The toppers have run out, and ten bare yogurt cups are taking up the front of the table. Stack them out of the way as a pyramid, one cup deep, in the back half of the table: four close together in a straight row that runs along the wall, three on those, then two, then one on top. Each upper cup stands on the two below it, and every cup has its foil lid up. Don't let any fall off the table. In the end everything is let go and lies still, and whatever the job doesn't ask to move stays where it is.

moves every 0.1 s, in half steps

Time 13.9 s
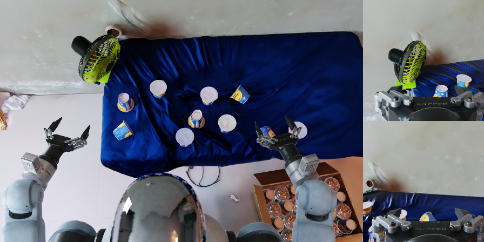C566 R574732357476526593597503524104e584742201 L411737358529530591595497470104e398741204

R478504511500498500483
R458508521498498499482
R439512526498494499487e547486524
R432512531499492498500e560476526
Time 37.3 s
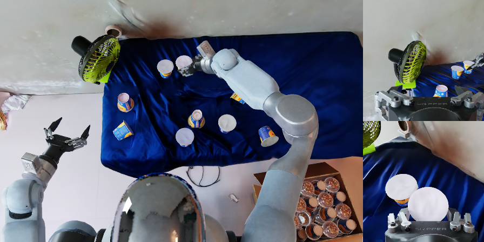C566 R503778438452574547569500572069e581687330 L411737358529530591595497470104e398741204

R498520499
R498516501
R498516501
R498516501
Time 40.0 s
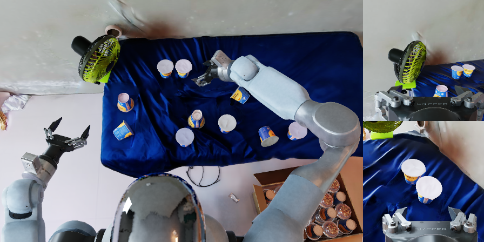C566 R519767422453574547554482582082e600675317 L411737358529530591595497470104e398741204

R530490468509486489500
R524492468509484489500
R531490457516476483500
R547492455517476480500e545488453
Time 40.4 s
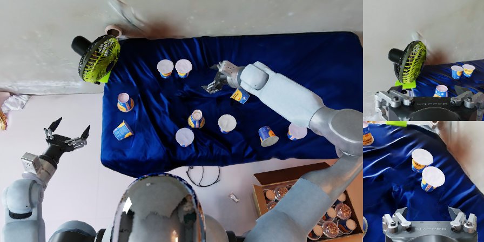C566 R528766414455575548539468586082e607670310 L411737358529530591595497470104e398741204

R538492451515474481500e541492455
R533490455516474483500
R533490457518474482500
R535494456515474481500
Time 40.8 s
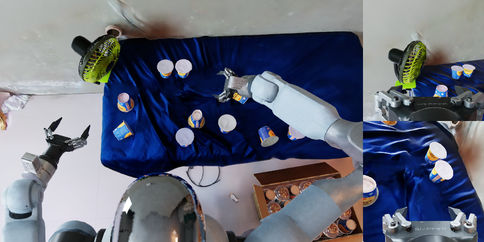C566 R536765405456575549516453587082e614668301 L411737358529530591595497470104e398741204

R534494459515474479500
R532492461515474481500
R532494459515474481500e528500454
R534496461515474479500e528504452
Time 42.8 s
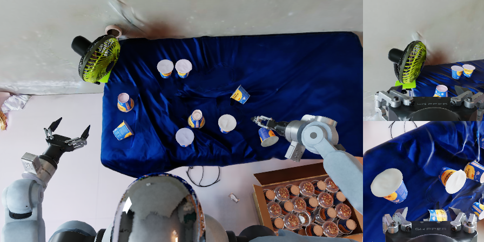C566 R577764364467579551412455513082e631682243 L411737358529530591595497470104e398741204

R542494458513474481500
R546500457511478482500e489516434
R542500465511482486500e490500445
R535508465507486488500
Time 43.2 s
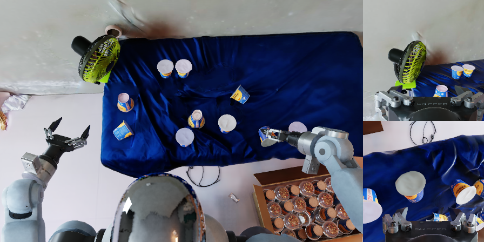C566 R586764356468579553406466494082e629686230 L411737358529530591595497470104e398741204

R520504482502494493500
R510510491503494497500
R510516493505492494500
R517524489501496496500e501476498
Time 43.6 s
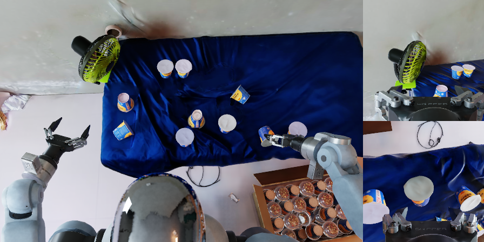C566 R589767353468579553405470489082e629686227 L411737358529530591595497470104e398741204

R512518492501496498500e502472501
R513516494501496496500
R511512495501498496500
R510508497503498495500
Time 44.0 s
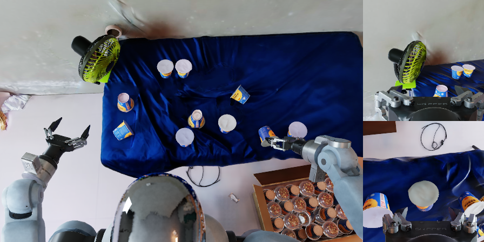C566 R591770352469579553405473486082e629683227 L411737358529530591595497470104e398741204

R509510495503496497500
R507512494e501482504
R508508498e502484506
R504502501
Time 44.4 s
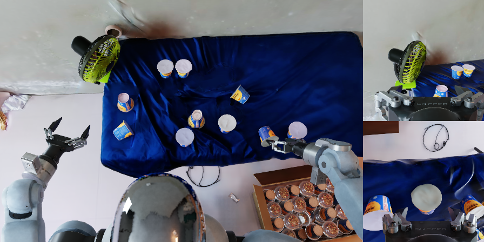C566 R592772351469579553405473484082e629681227 L411737358529530591595497470104e398741204

R501498504
R501498504
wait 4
R494520516501500498514
R487538527499498498514
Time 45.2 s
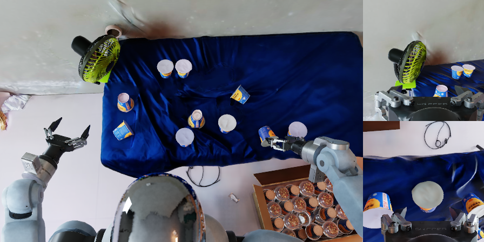C566 R591773354470579554405474484090e629681229 L411737358529530591595497470104e398741204

R482546518498498501510
R495528510
R495524506
R495522510
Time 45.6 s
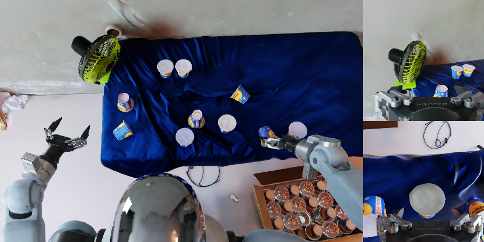C566 R589779357469578554405474483096e631680237 L411737358529530591595497470104e398741204

R494524508
R495522506
R495518506
R497516503
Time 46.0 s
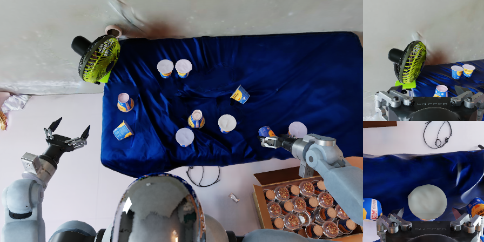C566 R587782359469579554405474483096e631680241 L411737358529530591595497470104e398741204

R497516503
R497516503
R497514503
R498510501
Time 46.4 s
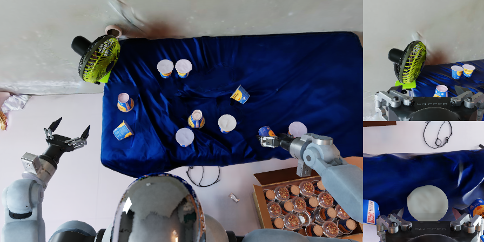C566 R587784361469579554405474483096e632680244 L411737358529530591595497470104e398741204

R501506498
R501504496
R501504496
R499504496
R499504496
R499502496
R499502496
R499502496
R499502496
R499502496
hold
R499502498498500501460
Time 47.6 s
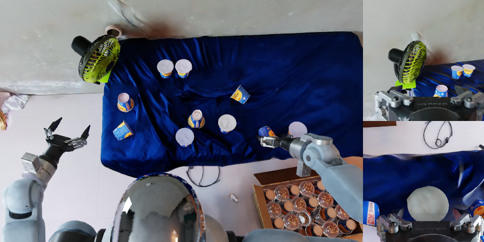C566 R587785360469579553405474484091e632680244 L411737358529530591595497470104e398741204

R500502500500500500460
R501500502500500500460
R500500500500500500471
R502500499500500500471
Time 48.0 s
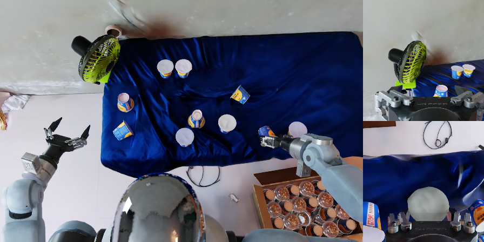C566 R587785360469579553405474484069e632680244 L411737358529530591595497470104e398741204

R502500501500500500471
R501476502
R501452502
R495420512503510503490
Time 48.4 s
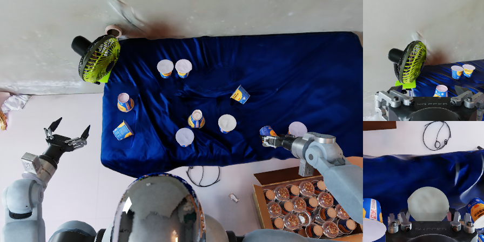C566 R587779359470580552405473486069e631680241 L411737358529530591595497470104e398741204

R492406517503520510490
R473424535502524514490
R463448553502526514490
R468470539501514510490
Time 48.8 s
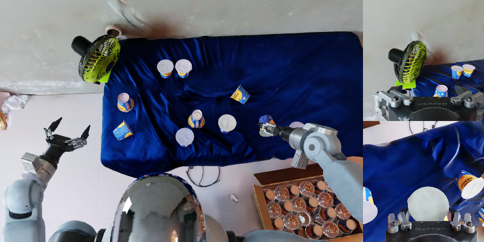C566 R583767365472578557407464503069e631680241 L411737358529530591595497470104e398741204

R472478540501516510490
R470480553499528517490
R460480556499530519490
R463484553499530519490
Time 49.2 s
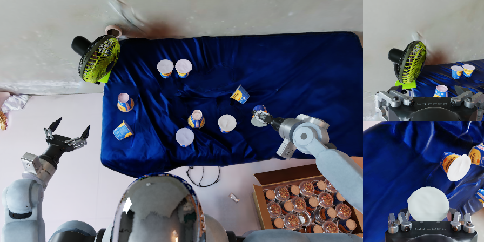C566 R576764375475575561415453522069e632679251 L411737358529530591595497470104e398741204

R462488549498528521490
R466492546496526522490
R472494546494528523490
R472492548494528523490e494514550
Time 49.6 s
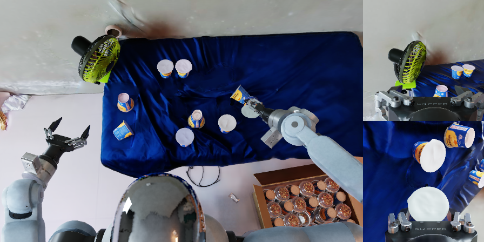C566 R568763383475573563431441541069e631678262 L411737358529530591595497470104e398741204

R470492546494526523490e493518546
R469496545495528524490
R472496546495526524490
R472494546493524525490
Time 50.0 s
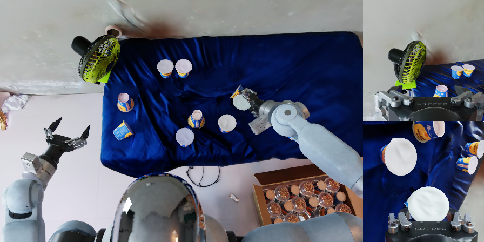C566 R561763391474572564452433557069e629681272 L411737358529530591595497470104e398741204

R476494547493526525490
R474494545493526525490
R473496543489524526490
R472496546489522526490
